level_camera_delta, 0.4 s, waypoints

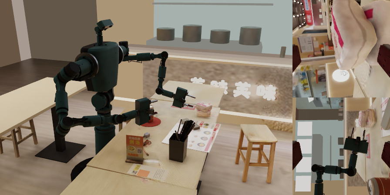R 56 648 1602, 75 1 66, -1 100 0, 72. L 359 766 2001, 93 21 -30, -20 98 7, 68. Camera 868, 0 34 94, 100 0 0

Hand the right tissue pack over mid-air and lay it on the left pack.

R500500500501500500499 L455464515500499499499
